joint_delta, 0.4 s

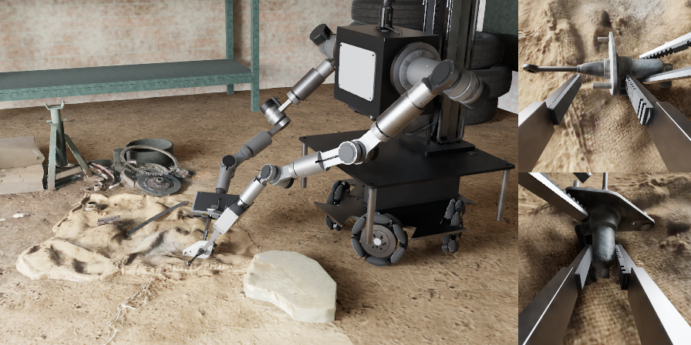R joints 134 -78 -144 -34 98 35 -72, 531 -122 -17, 43 62 -65, 81 -58 -2, 24. L joints -119 -122 148 -21 22 35 -42, 543 -59 11, 53 -27 -80, -58 -81 -12, 46. Camera 976 1621 881, -32 -88 -34, -94 34 0

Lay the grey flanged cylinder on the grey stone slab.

R500500500500500499500477 L501500501501503496498454
